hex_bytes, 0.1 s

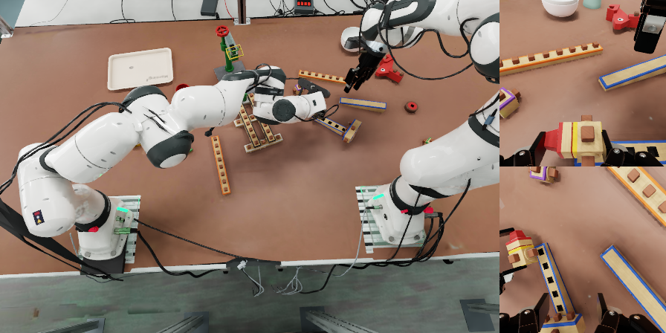R 395 898 714, -23 93 -27, 81 34 48, 58. L 261 960 676, 48 69 54, 80 -10 -59, 64. Camera 1030, -1 92 39, 100 1 0

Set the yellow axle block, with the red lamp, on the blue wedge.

7E585E8307A080F7245BC800800800800800800BC9
